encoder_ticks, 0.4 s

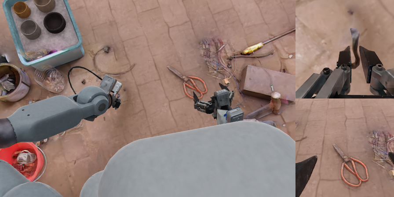R joints -114 73 28 123 12 -15 3, 306 -220 232, 81 10 -58, 13 -99 1, 101. L joints 12 -45 73 -98 -87 33 -32, 354 128 85, 20 -16 -97, -61 -80 0, 15. Camera 98 35 1189, 21 -4 -98, -17 -98 0
751,2878,2371,3448,2186,1882,2087,101,2184,1537,2883,934,1053,2424,1689,15

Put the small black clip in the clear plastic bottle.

751,2878,2371,3448,2186,1882,2087,101,2098,1616,2843,905,810,2456,1576,0
